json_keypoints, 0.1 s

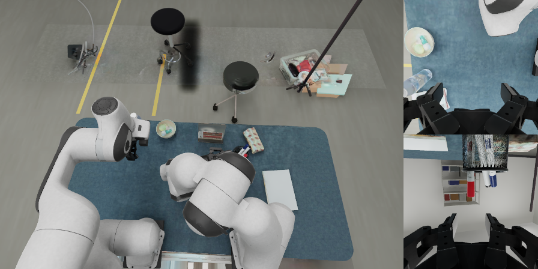R 342 -154 175, 25 -97 0, 97 25 0, 42. L 338 251 321, 1 2 -100, -100 0 -1, 85. Camera 42 -22 1138, 40 1 -92, 1 -100 0
{"right": {"points": [312.0, -37.9, 175.5, 311.9, -161.9, 175.2, 372.0, -146.4, 175.2]}, "left": {"points": [337.6, 248.5, 441.1, 285.9, 250.8, 320.8, 390.9, 250.5, 321.5]}}

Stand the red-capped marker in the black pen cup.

{"done": true}
